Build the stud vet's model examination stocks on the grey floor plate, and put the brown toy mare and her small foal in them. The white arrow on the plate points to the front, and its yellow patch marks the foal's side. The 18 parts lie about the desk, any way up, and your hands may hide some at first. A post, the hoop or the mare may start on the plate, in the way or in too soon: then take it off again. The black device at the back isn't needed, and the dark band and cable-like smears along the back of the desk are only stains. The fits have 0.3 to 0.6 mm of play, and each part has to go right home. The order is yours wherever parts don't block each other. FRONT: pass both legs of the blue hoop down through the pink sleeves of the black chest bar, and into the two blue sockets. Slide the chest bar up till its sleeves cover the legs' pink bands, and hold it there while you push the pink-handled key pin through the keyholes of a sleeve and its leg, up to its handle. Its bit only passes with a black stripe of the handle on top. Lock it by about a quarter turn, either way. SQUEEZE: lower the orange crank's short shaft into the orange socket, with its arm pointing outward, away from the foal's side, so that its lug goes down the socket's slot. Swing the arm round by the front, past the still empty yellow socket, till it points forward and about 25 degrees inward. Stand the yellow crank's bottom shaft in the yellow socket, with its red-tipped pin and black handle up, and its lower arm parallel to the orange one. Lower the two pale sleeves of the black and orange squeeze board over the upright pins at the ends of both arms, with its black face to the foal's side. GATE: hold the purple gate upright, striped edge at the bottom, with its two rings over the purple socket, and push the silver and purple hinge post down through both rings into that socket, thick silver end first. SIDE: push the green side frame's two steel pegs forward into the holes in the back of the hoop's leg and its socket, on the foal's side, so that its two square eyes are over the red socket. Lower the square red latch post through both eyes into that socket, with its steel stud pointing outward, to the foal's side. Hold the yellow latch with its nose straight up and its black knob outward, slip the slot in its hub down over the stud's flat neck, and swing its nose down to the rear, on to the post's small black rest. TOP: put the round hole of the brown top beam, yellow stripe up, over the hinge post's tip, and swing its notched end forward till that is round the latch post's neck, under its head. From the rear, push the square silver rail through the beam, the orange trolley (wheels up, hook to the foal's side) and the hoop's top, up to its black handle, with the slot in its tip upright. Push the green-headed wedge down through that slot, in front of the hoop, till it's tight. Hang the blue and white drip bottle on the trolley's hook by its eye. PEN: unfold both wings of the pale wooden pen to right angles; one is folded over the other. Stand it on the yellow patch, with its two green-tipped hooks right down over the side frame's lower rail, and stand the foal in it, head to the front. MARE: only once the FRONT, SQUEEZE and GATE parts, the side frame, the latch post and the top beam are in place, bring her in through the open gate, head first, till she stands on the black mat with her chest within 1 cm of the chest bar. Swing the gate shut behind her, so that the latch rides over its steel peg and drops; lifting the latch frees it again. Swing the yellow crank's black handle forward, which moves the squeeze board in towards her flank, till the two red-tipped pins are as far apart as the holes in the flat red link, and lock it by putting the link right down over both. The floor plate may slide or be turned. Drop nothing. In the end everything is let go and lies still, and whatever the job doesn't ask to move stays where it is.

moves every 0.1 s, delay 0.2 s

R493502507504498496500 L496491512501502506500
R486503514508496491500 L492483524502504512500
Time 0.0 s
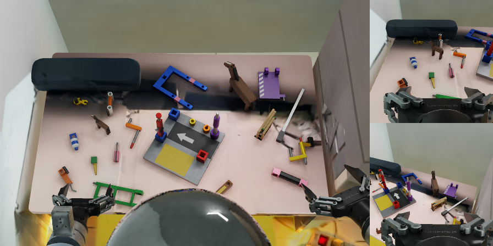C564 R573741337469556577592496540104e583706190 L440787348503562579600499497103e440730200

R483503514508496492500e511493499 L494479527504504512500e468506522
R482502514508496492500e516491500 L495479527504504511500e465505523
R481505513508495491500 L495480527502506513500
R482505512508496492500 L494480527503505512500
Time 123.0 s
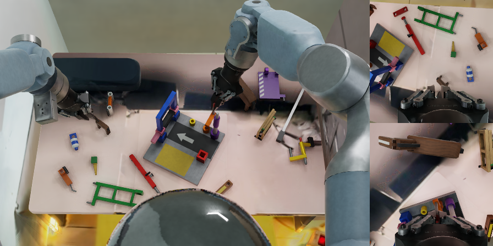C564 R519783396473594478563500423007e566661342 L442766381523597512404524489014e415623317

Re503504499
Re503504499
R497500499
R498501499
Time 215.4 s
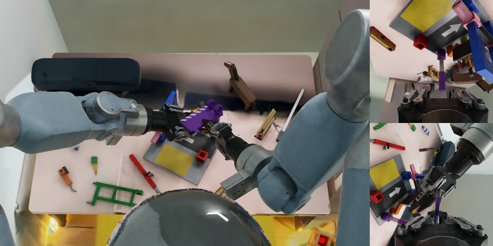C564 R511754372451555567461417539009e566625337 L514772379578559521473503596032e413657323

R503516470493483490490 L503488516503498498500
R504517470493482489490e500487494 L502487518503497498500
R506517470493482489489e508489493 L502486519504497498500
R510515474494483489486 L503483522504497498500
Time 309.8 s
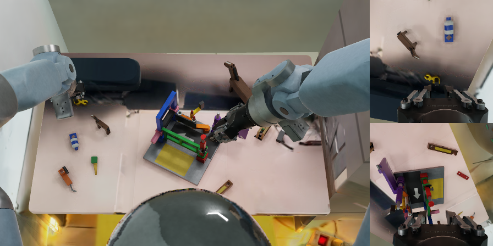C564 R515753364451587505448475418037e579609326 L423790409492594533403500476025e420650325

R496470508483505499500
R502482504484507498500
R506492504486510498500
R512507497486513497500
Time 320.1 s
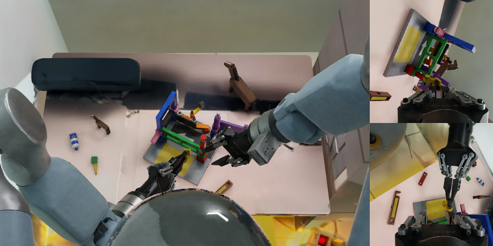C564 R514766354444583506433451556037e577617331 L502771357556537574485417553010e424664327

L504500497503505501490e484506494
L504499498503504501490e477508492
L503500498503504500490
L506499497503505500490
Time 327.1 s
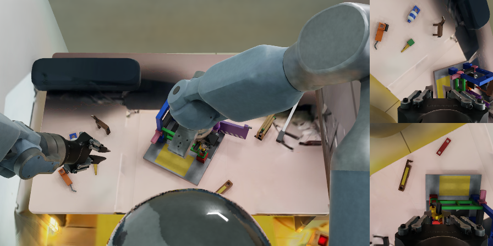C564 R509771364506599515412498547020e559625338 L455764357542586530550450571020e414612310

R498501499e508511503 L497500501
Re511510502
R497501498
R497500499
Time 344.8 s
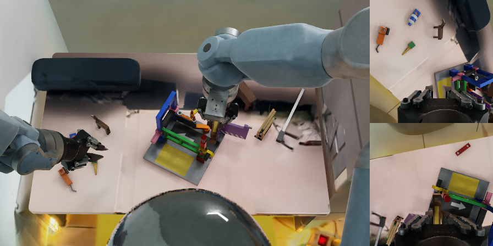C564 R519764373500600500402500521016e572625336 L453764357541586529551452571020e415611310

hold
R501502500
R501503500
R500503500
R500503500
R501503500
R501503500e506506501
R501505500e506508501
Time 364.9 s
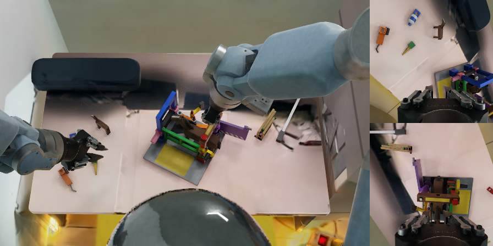C564 R511758380480596520454509412026e575618332 L453764357541586529551452571020e415611310

R486511503503499518500
R494518500501500511500
R499520499500501504500
R498517500500500502500
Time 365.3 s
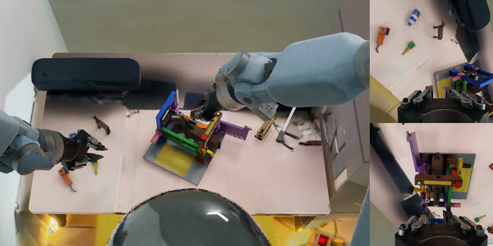C564 R506762383460588523453502412026e582624333 L453764357541586529551452571020e415611310

R499514501
R500511501500500501500
R499509500
R499507499
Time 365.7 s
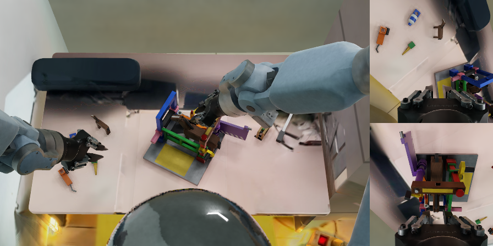C564 R506768383457587523453501412026e583630335 L453764357541586529551452571020e415611310

R499507500500500501500
R499507500
R500507500
R500505500
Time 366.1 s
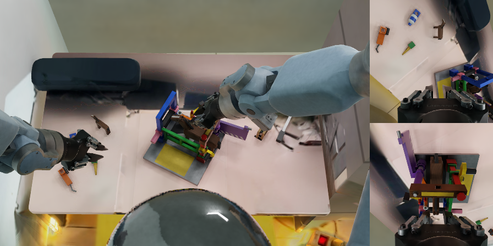C564 R505771383456587523453500412026e582632335 L453764357541586529551452571020e415611310

R500503500
hold
hold
hold
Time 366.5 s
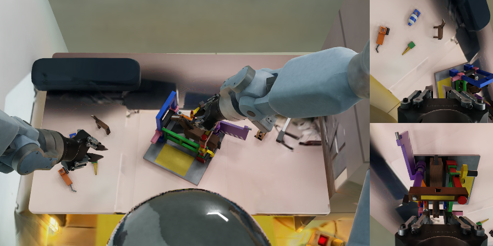C564 R505773383457587523453500412025e581634336 L453764357541586529551452571020e415611310

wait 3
R496508502
R494514504
R493513504500499501500
R494509505
R494508504
R494507502
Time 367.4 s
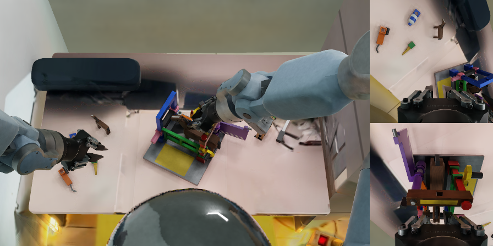C564 R504777384456587523453500412026e579637338 L453764357541586529551452571020e415611310

R494505502
R496502501
R495502501
R495503501
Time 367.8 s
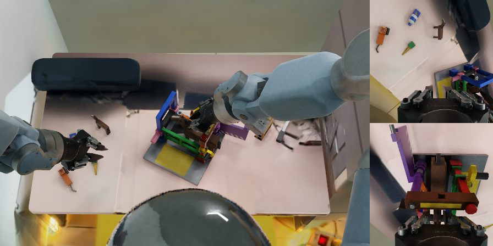C564 R502780385456587523454500411026e578640339 L453764357541586529551452571020e415611310

R495504501
R496502502
R496501502
R497500501500501501475
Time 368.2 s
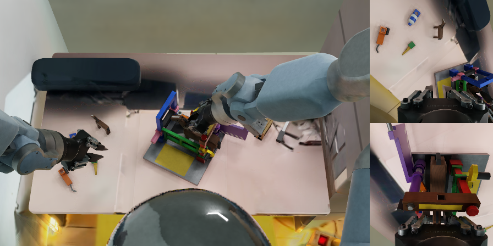C564 R502782385456587523454500411025e577641339 L453764357541586529551452571020e415611310

R497499500500501501475
R498499500500500500484
R498499500500500500485
R498499500500500500485
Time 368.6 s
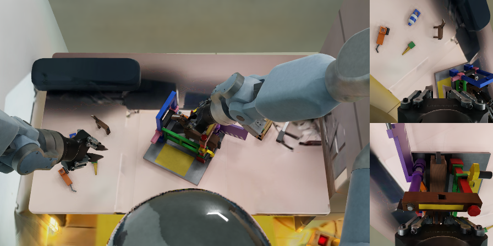C564 R501782385456587524453500412016e576641339 L453764357541586529551452571020e415611310

R498499500
R498499500
R498499500
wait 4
R500498500
R500497500
R493498502
R486499505
R489499505
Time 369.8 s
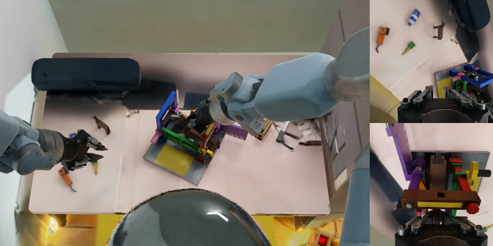C564 R499782386456587523453500412016e575642340 L453764357541586529551452571020e415611310

R492500505501500501490
R492501505
R489500504
R493499503
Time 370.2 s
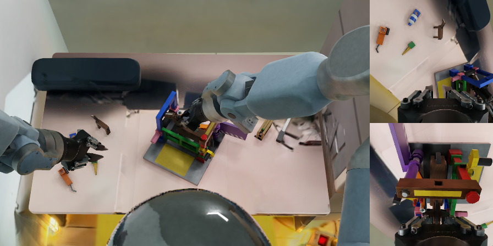C564 R495782387455586524453500412016e573642340 L453764357541586529551452571020e415611310

R496500502
R495501500
R494500500501499500490
R494500500e504506500
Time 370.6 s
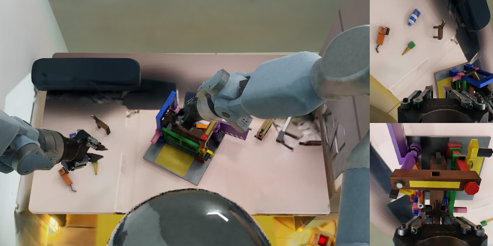C564 R492781387455586524453500412016e572643341 L453764357541586529551452571020e415611310

R495500500e505507500
R497501500
R500502501
R502502501
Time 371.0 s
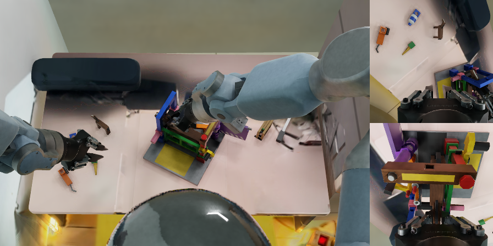C564 R490781387455586524454501411016e572645341 L453764357541586529551452571020e415611310

R501501501
hold
R501500502
R501500502
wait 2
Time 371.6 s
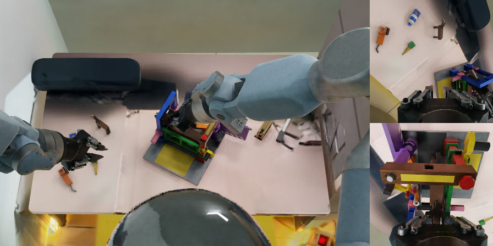C564 R490782387455586524454501411016e572645341 L453764357541586529551452571020e415611310

hold
R501500500500500500514
R501500500500500500512
R501500500500500500510
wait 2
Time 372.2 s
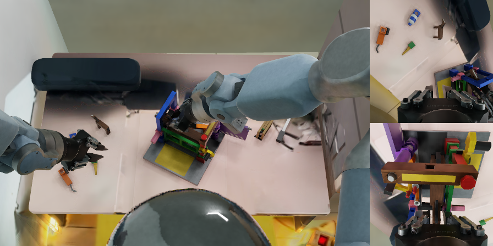C564 R490782387455586524454501411026e572645341 L453764357541586529551452571020e415611310

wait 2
R506488496
R513475492
R514468498495502499473
R511468503491504497473
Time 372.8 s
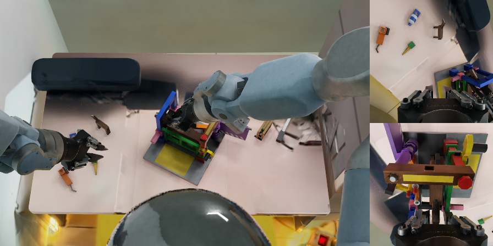C564 R493777386455586524454501411027e574641340 L453764357541586529551452571020e415611310

R507464515488506496483
R505463521485507496500
R508463525486508495500
R513464524487508493500
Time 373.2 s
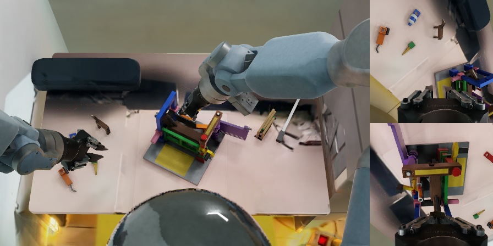C564 R498763388463593507446484418000e573631338 L453764357541586529551452571020e415611310

R522472515491505490500e474479499
R530481509495502488500e475476497
R533488502496501488500
R532496498500500490500
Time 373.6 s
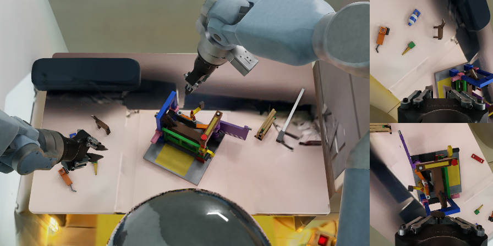C564 R505754392475597497439482423000e567625337 L453764357541586529551452571020e415611310

R533502492503498490500
R536506486503497489500e489478492
R523503490502498493500e484482494
R521510493503496496500
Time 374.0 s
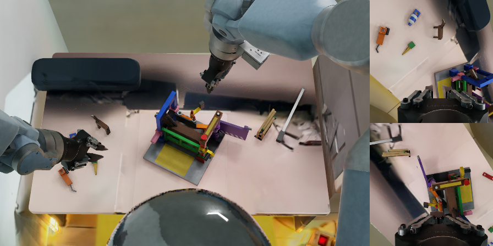C564 R520754390490600500438494422000e564619335 L453764357541586529551452571020e415611310

R525518494505495498500
R531524489504496498500
R519515491502498498500
R512520495502497503500
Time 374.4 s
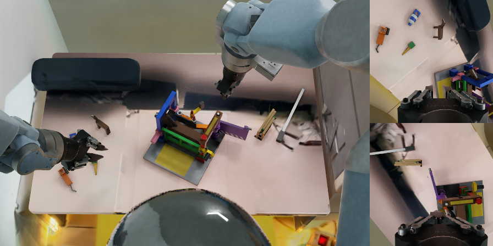C564 R529760389493600506443501418000e566617334 L453764357541586529551452571020e415611310

R510528500505495508500
R517537496504496508500
R511524494502498504500
R507521497502498504500
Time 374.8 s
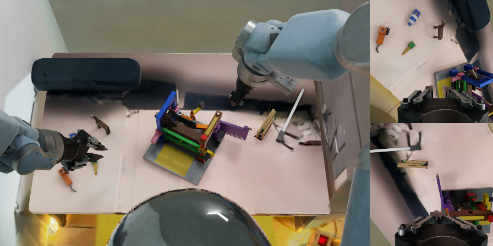C564 R533770389483598511448501415000e573622335 L453764357541586529551452571020e415611310

R504523502503496506500
R509527499502498505500
R508521500502499504500
R506516501502498503500
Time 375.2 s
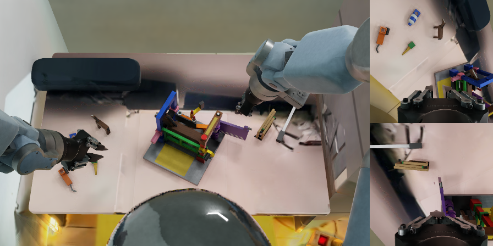C564 R535779389475596514452500412000e577629336 L453764357541586529551452571020e415611310

R504509500
R502508500
R501509501
R501509500
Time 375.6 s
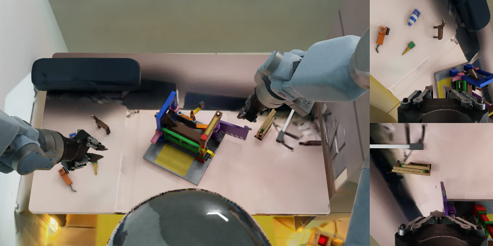C564 R536783389473595514453500412000e579633337 L453764357541586529551452571020e415611310

R499507500
R499506501
R499507501
R499507502
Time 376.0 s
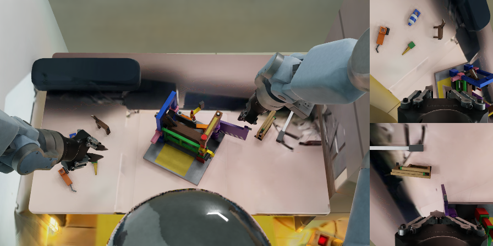C564 R537785389473595514453500412000e579635337 L453764357541586529551452571020e415611310

R498505501
R498502501
R498500501
R498500501
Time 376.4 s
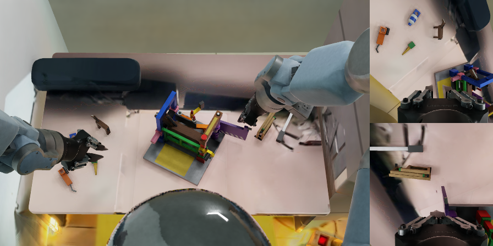C564 R537787389473595514453500412000e578637338 L453764357541586529551452571020e415611310

R498500501
R498500501
R498500501
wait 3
R498500489
R496500477
R495500473
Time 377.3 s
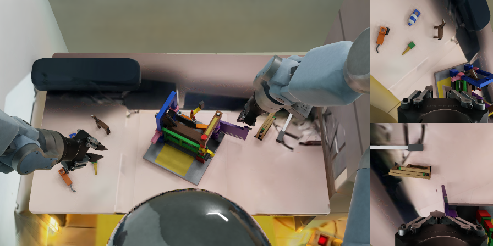C564 R536787389473595515453501412000e579636338 L453764357541586529551452571020e415611310

R497500478
R496500482
R495500483
R492500484
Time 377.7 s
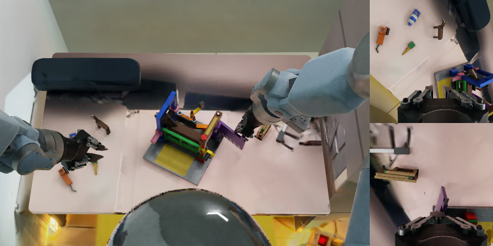C564 R534787380473595515453501412000e580634337 L453764357541586529551452571020e415611310

R490499485
R487499487
R485499488
R484499490
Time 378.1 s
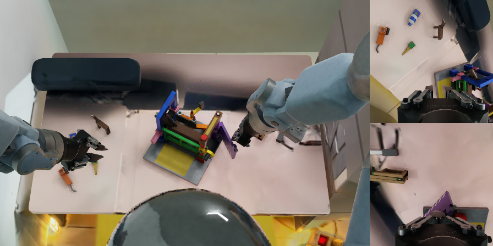C564 R530787374473595515453501412000e579634337 L453764357541586529551452571020e415611310

R484499492
R489500495
R492500496
R493501497
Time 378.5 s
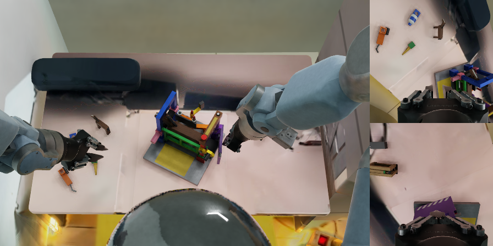C564 R525787372473595515453501412000e577633338 L453764357541586529551452571020e415611310

R491500497
R492500498
R495500498
R495500499
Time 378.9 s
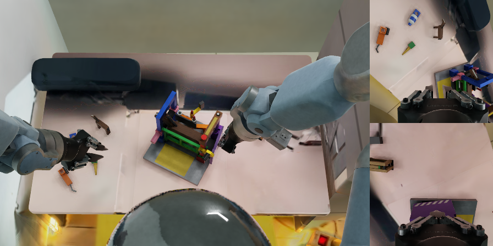C564 R522787371473595515453500412000e575634338 L453764357541586529551452571020e415611310

R495501499
R496500499
R497500500
R496500500
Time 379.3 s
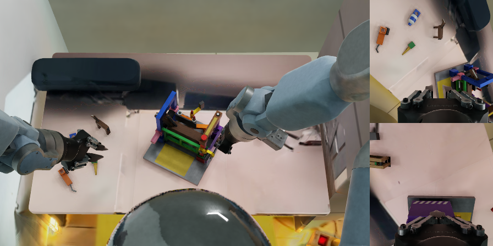C564 R520787371473595515453500412000e574634338 L453764357541586529551452571020e415611310

R497500500
R497499500
R497499501
R498499501
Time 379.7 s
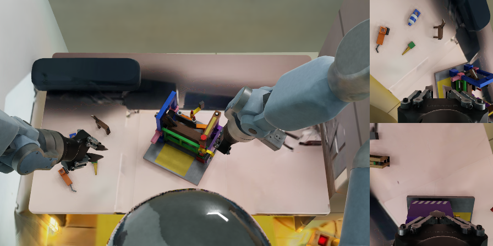C564 R520788371473595514453500412000e575633338 L453764357541586529551452571020e415611310

R498499501
R498499501
R498499501
R498499501
R498499501
R503489497
R509480494
R510471498500502500530
R509469500499503500530
R503458509500505500524
R501450514500507500507
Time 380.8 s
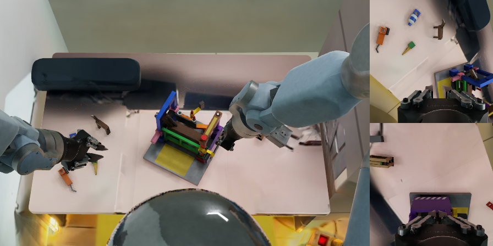C564 R521777371472595515451500413023e578625335 L453764357541586529551452571020e415611310

R494456526501510501500
R493467535501514501500
R494490537501514500500e486501506
R493507535502512500500e483512512
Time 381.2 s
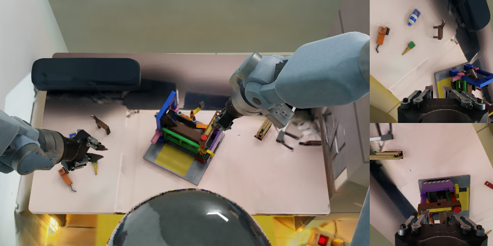C564 R518760382474594520436499423029e578618331 L453764357541586529551452571020e415611310

R496516528501511499500
R500510515500506499500
R501511509500503499500
R502517507500503499500
